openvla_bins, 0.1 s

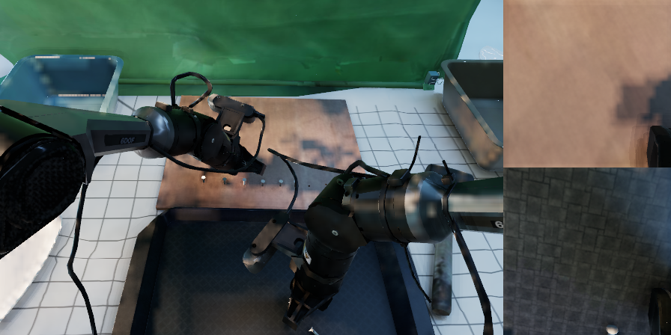R 84 189 519, -3 67 74, 58 -59 56, 6. L -27 -10 688, 23 17 96, 89 36 -28, 0. Camera 531, 3 -67 -74

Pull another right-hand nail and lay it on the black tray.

128 128 128 128 128 128 46 128 128 128 128 128 128 0
